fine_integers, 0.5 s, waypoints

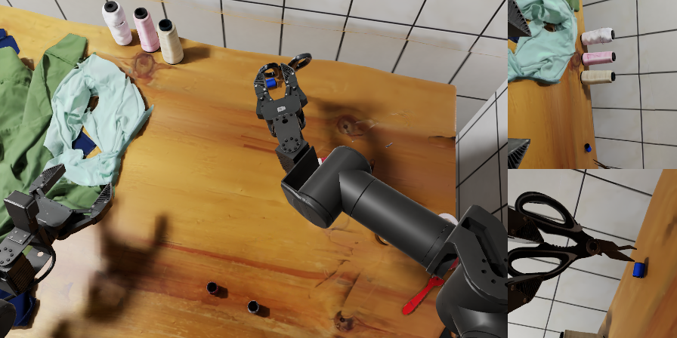R 716 -14 200, 94 25 -24, -31 91 -26, 40. L 480 336 124, 94 -24 -26, -25 -97 -3, 108. Camera 150 -49 949, 41 5 -91, 12 -99 0
71634,-1401,19971,-4778,17528,-52,4039,48026,33616,12410,23735,-3357,18220,10800

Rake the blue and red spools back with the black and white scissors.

76697,3171,19408,-4634,17569,-172,2576,48023,33619,12403,23728,-3353,18220,10800
